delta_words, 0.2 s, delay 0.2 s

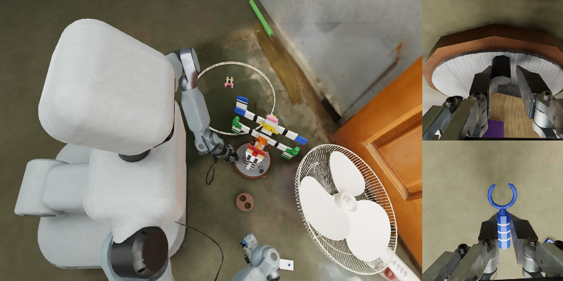R 186 1223 -65, 0 100 1, 87 0 49, 13. L 143 1252 409, 57 82 0, -4 3 100, 25. Camera 1290, 0 93 38, 100 0 0

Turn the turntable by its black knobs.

R right 0 close 13 L right 9 down 2 away 35 tipaway 2 cw 2 close 1
